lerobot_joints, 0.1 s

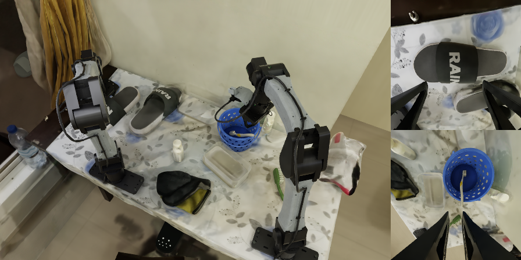R joints 37 108 107 -82 -5 -33, 292 -71 197, 5 15 -99, 94 -34 -1, 26. L joints 41 81 57 -52 0 -39, 216 494 107, 19 15 -97, 97 -19 16, 97. Camera -389 -185 1028, 55 25 -80, 42 -91 0
{"right_j1.pos": 37.0, "right_j2.pos": 107.5, "right_j3.pos": 107.2, "right_j4.pos": -82.1, "right_j5.pos": -5.1, "right_j6.pos": -32.8, "right_grip.pos": 26, "left_j1.pos": 40.7, "left_j2.pos": 80.8, "left_j3.pos": 56.6, "left_j4.pos": -52.0, "left_j5.pos": 0.5, "left_j6.pos": -39.3, "left_grip.pos": 99}

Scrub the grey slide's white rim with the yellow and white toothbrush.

{"right_j1.pos": 37.0, "right_j2.pos": 107.4, "right_j3.pos": 106.7, "right_j4.pos": -81.3, "right_j5.pos": -5.1, "right_j6.pos": -32.9, "right_grip.pos": 27, "left_j1.pos": 40.4, "left_j2.pos": 79.7, "left_j3.pos": 58.8, "left_j4.pos": -56.9, "left_j5.pos": -1.3, "left_j6.pos": -40.3, "left_grip.pos": 100}
